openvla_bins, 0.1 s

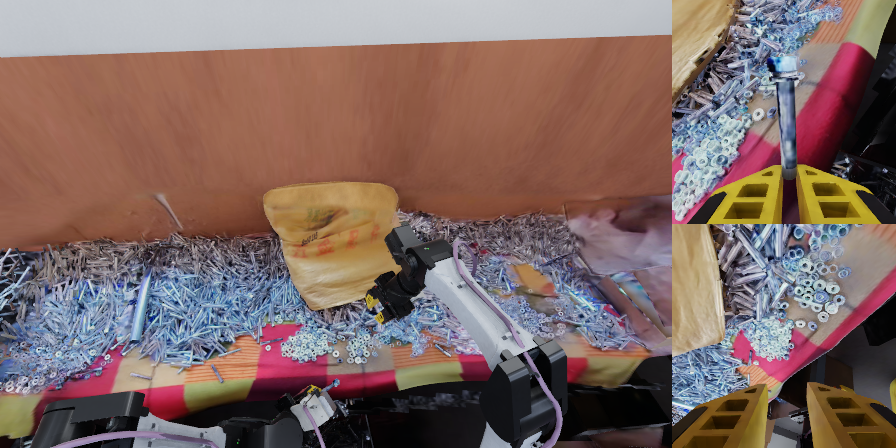R 93 204 767, -43 61 67, 48 78 -41, 23. L -40 390 741, 57 -21 79, 59 77 -22, 7. Camera 1189, 1 -69 -73

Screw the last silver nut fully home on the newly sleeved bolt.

132 129 127 128 129 129 63 127 140 123 123 128 134 0
